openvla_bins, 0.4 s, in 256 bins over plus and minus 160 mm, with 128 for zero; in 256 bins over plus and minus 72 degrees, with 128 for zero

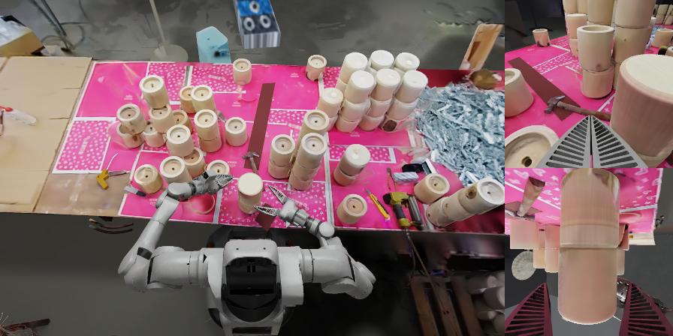R 53 144 1432, -83 -45 32, -55 75 -38, 118. L -107 51 1481, 69 -18 70, 57 73 -37, 0. Camera 1525, 0 -47 -88

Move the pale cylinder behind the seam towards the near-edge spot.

139 135 125 128 128 128 255 116 115 137 120 111 117 95
